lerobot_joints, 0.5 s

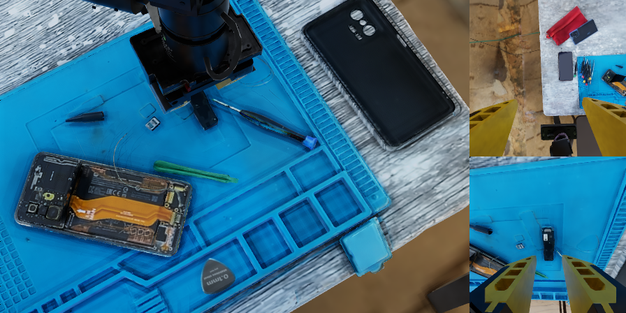R joints 44 133 112 -68 -2 46, 322 -81 44, -1 3 -100, -4 -100 -3, 38. L joints 13 78 98 -84 6 12, 275 443 307, 46 -1 -89, -2 -100 0, 94. Camera 56 30 667, 28 -16 -95, -50 -87 0
{"right_j1.pos": 44.2, "right_j2.pos": 132.5, "right_j3.pos": 112.0, "right_j4.pos": -68.4, "right_j5.pos": -1.8, "right_j6.pos": 46.0, "right_grip.pos": 40, "left_j1.pos": 13.0, "left_j2.pos": 77.6, "left_j3.pos": 98.4, "left_j4.pos": -84.0, "left_j5.pos": 6.5, "left_j6.pos": 12.2, "left_grip.pos": 100}

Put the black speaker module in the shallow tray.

{"right_j1.pos": 43.1, "right_j2.pos": 133.5, "right_j3.pos": 111.9, "right_j4.pos": -65.7, "right_j5.pos": -3.0, "right_j6.pos": 45.3, "right_grip.pos": 39, "left_j1.pos": 13.0, "left_j2.pos": 77.6, "left_j3.pos": 98.4, "left_j4.pos": -84.0, "left_j5.pos": 6.5, "left_j6.pos": 12.2, "left_grip.pos": 100}
